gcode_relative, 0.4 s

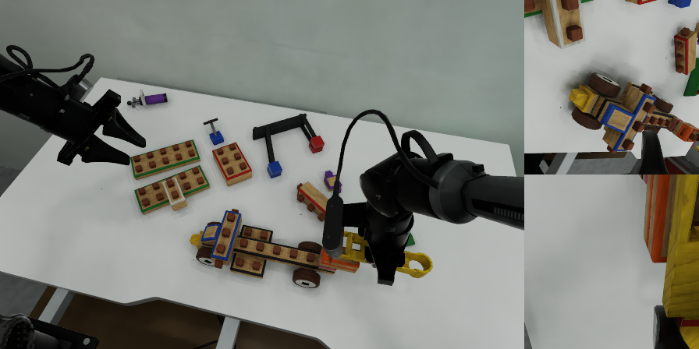R 258 -171 129, 1 -17 -99, 100 -1 1, 32. L 312 263 226, 19 -62 -76, 47 -63 62, 37. Camera 21 -22 643, 56 12 -82, 21 -98 0

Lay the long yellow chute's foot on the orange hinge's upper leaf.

T1 G91 G1 X0.8 Y0.9 Z0.0 A0.0 B0.0 C0.0 S0.0
T2 G91 G1 X0.0 Y0.0 Z0.0 A0.0 B0.0 C0.0 S36.9
